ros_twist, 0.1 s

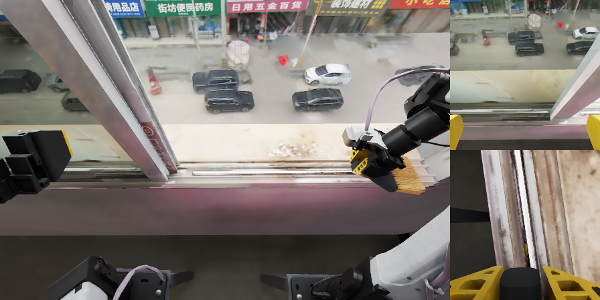R 285 -324 46, -16 43 -89, 97 -12 -23, 27. L 187 276 316, 83 2 -56, 2 -100 0, 94. Camera 47 5 548, 48 2 -88, 2 -100 -1

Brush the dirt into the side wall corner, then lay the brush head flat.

right_twist: {linear: {x: -0.006, y: -0.006, z: 0.006}, angular: {x: -0.03, y: -0.03, z: 0.01}}
right_gripper: {position: 0.000}
left_twist: {linear: {x: 0.000, y: 0.000, z: 0.000}, angular: {x: 0.00, y: 0.00, z: 0.00}}
left_gripper: {position: 0.094}
